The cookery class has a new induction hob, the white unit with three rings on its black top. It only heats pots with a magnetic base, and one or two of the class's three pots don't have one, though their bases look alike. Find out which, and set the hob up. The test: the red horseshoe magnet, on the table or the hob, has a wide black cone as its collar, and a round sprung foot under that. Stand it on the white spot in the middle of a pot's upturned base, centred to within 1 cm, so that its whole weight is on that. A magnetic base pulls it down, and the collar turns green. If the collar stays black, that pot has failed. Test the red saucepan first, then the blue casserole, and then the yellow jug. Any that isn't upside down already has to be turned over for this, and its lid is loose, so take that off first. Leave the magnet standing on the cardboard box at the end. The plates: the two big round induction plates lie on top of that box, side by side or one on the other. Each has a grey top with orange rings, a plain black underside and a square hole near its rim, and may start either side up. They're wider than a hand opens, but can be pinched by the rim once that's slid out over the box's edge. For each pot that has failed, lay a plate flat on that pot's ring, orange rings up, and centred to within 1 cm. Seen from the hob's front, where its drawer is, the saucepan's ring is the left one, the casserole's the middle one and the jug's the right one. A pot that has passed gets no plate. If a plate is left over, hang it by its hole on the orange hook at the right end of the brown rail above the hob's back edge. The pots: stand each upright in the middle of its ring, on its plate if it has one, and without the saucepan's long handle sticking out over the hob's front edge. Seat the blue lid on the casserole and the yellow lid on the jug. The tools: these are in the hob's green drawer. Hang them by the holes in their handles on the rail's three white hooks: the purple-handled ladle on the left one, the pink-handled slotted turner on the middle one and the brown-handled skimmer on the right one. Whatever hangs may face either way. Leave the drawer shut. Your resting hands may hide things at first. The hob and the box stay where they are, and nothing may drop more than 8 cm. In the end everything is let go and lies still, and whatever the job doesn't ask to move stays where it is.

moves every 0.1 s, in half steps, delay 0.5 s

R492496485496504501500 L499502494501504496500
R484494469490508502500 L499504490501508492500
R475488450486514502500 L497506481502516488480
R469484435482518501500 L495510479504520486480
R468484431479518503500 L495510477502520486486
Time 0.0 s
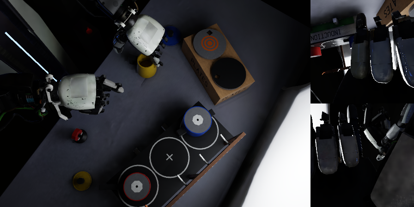C574 R462672305525569568405530505095 L488676340473580447595513471097

R466486430479518505500 L495510477502520486476
R466484430479518505500 L497510477504520484480
R464482428479518503500 L496510475504520484488
R475488450488514502500 L496508483501512490500
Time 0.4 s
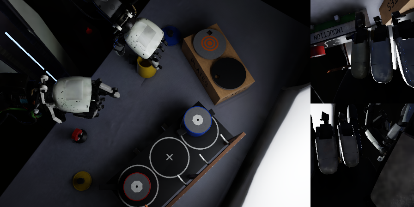C574 R459670300528573563405529508095 L489677337474582449593507464088

R476488446485514504500 L496508483501514490482
R471486437481516503500 L501510482502516486482
R464482430479518503500 L500510476502520484488
R475488448484514502500 L496508485503514490500
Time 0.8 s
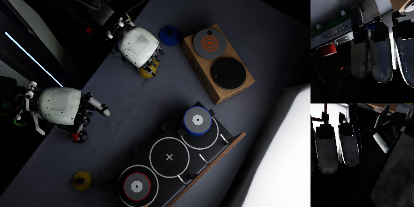C574 R453668289531580551405528514095 L488678332476585453588499453064

R473488448483514504500 L496508485501514490500
R468488441481516505500 L499510482502516486500
R464486432479518505500 L498512475504520484500
R475488448486512502500 L496510483503512492500
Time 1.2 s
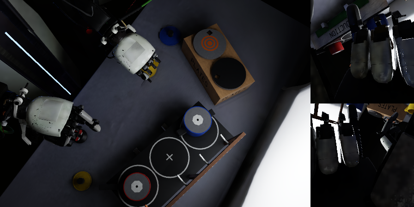C574 R448665278534586538406528521095 L488679327479588457581490442045

R473488448485512504500 L498508486501512492500
R469486439481516505500 L499510482502518486500
R464484428477520505500 L498512475502520484500
R475488450485514504500 L496510485501514490500
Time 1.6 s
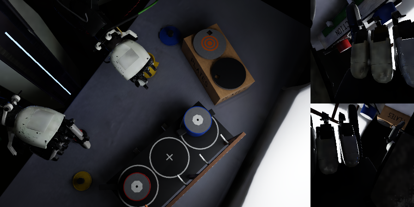C574 R443663269535590527408529526095 L487680324482590460574485434043

R475488450485512504500 L498510486501514490500
R470486441481514503500 L499510482504518486500
R462484426477518505500 L498512475504520484500
R462484428479518505500 L495514467503526482500
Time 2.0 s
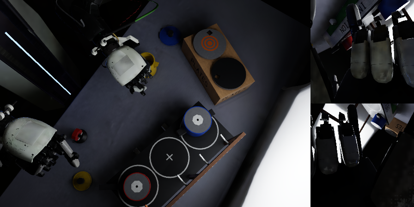C574 R437661257535593512410530532095 L487681319487592463563479426043

R466484432479518505500 L495516463503530478500
R480488457485510504500 L496516461504532474500
R493496481494504501500 L496516461504532476500
R497500493 L496518461505532477500
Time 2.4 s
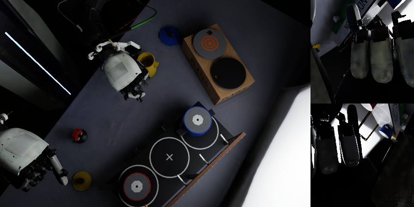C574 R433659249534594501412531536095 L487681316491593465554475420043

L497518463506532475500
L497518463505532477500
L497518463505532477500
L500518462504532474500
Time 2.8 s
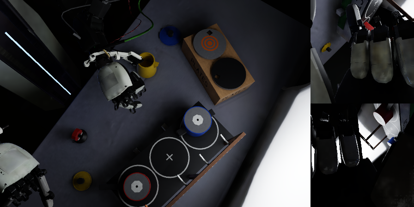C574 R427656238531594487416534542095 L486683307500595468530469410043

L500518462504532474500
L497518463506532475500
L499518464506532475500
L500516462504532474500
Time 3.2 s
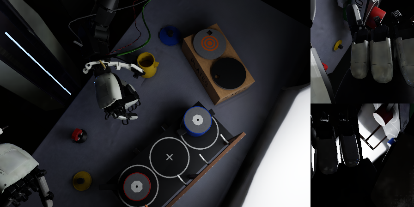C574 R427657238531594487416534542095 L485685300508595469507468405043

L502514460504532472500
L502514460504532472500
L500514460504532472500
L502514460504532472500
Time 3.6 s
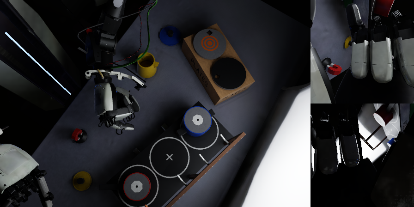C574 R427656237531594486416534541095 L484688292519593468477473407043

L502514460504530472500
L504514460504530472500
L504516460504530474500
L511520465502524476500
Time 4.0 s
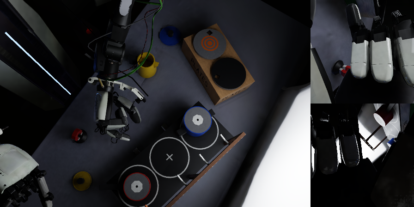C574 R427656237531594486416534541095 L484690283528589464452481414043

L514524472501516482500
L511520481501508490500
L510518487501504494500
L509516491
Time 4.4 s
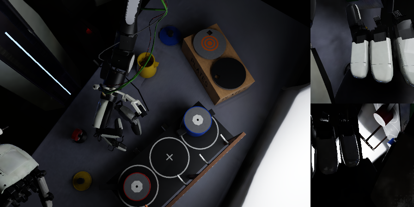C574 R427656237531594486416534541095 L483692275534585460433492426043

L509518493
L507516495
L507516497
L504512501
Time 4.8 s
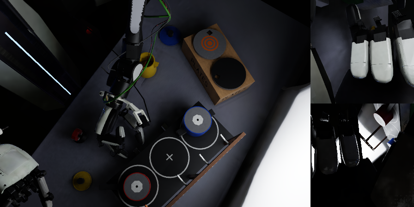C574 R427656237531594486416534541095 L484696270538582457425500434043

L504514501
L504516501
L504516501
L504512501502498500460
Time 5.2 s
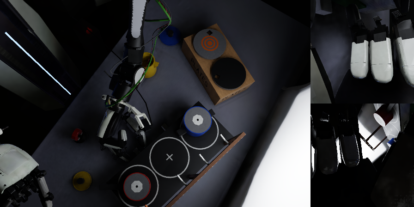C574 R427656237531594486416534541095 L486698268539581456425500434043

L504508503502498500460
L502506502502500502474
L498504502500500502491
L498504502500500502491
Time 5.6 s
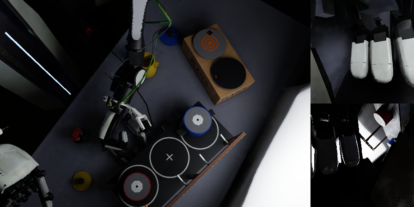C574 R427656237531594486416534541095 L486699268538581456425500434043

L496504501502500502491
L496504501
L498506502
L498504502
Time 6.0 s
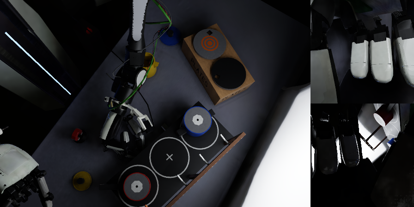C574 R427656237531594486416534541095 L487700268539581457425500434013

L498504502
L496504501
L498504502
L498504502
L498504502
L498504502
L498504502
L498504502
L498504502
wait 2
L486502514504500503491
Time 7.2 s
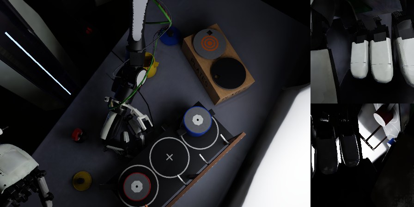C574 R427656237531594486416534541095 L487700268539581457425500434013

L476502527507500507491
L459502544512500512491
L449502557516500515491
L459502544513500510491
L459500546510502512491
L452502553514500514491
L459502544512500512491
L459502546512500512491
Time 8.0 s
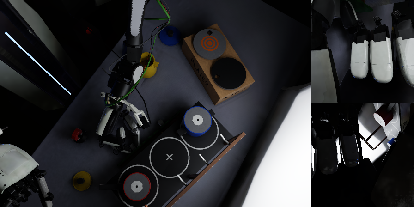C574 R427656237531594486416534541095 L484700271536584460425500433013

L452502553514500514491
L459502546512500512491
L459502544512500512491
L459502544512500512491
